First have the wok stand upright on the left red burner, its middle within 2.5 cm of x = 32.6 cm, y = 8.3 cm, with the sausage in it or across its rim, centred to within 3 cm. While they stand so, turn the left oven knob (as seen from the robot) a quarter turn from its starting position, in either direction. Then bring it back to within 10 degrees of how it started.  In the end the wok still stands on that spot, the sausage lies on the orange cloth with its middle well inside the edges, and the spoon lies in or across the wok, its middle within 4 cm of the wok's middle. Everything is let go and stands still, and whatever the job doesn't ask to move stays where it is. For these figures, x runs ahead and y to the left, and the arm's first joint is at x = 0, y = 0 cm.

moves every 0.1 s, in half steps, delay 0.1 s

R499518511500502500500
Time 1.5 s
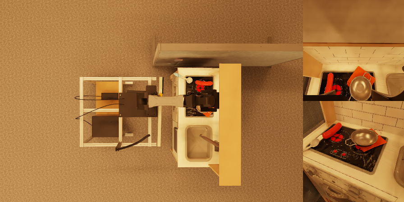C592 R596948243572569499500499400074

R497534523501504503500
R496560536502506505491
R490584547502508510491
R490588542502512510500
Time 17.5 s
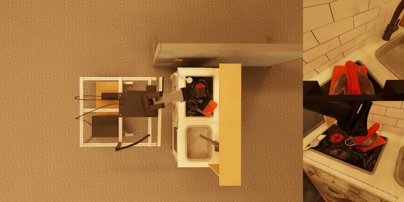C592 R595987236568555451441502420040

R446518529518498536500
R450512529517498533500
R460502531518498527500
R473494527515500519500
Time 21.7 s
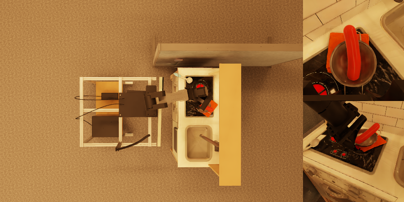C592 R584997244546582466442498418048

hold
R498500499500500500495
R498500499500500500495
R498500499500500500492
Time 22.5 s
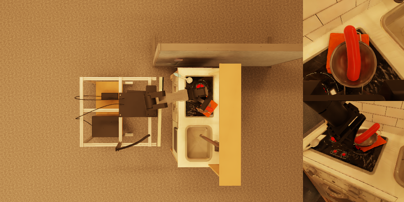C592 R584997244546582466442499418035

R498500499500500500495
R498500499500500500506
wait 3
R500492500
R501482498
R497470505500486500500
R496456512500474500500
R496458527500460500500
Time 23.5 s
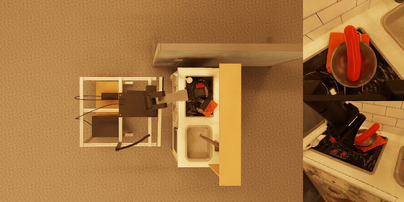C592 R584996244546583467443498418034

R497468537501452498500
R496480545499446497500
R491488549499444497500
R491490554499442497500
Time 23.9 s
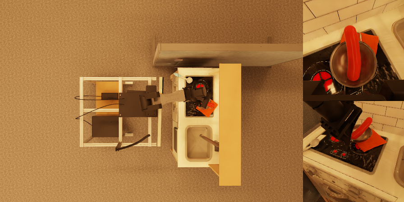C592 R581993247551583478463498407034

R498486555501442494500
R505484554502444492500
R505486549502448492500
R507488544502458492500
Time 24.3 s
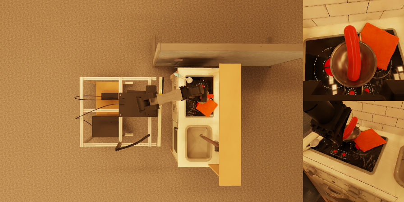C592 R579993254553584493489499401034

R506492537502466492500
R508494533503474490500
R508494529503478490500
R511494528503480490500
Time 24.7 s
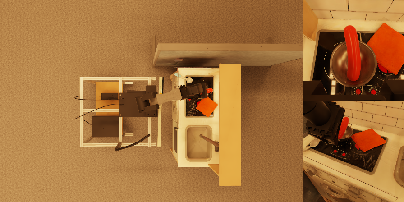C592 R577995257553585501504499400034

R513492529503480490500
R514492527503482490500
R514490522503486490500
R512490517502490492500
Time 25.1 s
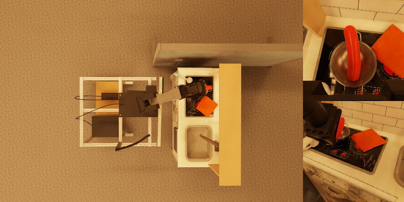C592 R577996260554584506512499401034

R512488512502494492500
R512488512502496492500
R512488512504496493500
R512486512504496493500
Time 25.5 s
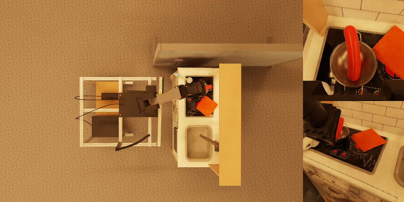C592 R577996260554584507514499401034

R511488510503498495500
R510488507501498494500
R509490504
R508492502
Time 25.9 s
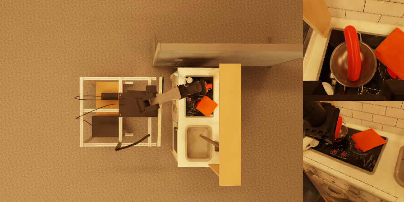C592 R578996261555583509516500401034

R504494500
R503496499
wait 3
R502504501
R502510501
R502516501
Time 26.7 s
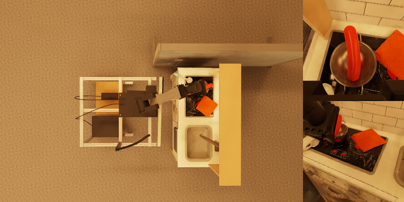C592 R578995262557582509516500401034

R501522503
R496526500
R492530498499500506500
R487534496498502508500
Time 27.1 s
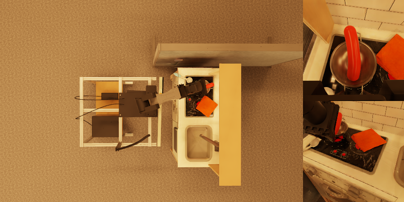C592 R580994262559580510516500401034

R487530496498502508514
R487528496498502508513
R487526496498502508509
R483526494498502508500
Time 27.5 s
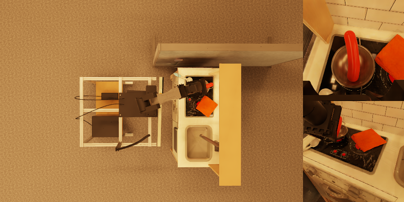C592 R581995263560580510516501401048

R481528493497502510500
R479528492497502510500
R481526493497502510500
R487516496498502508500
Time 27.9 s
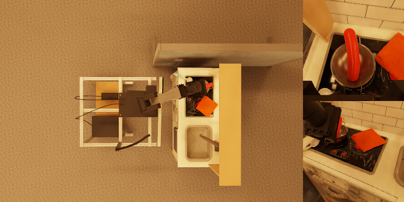C592 R580997262558581510516500401047

R495506497
R496502498
hold
hold
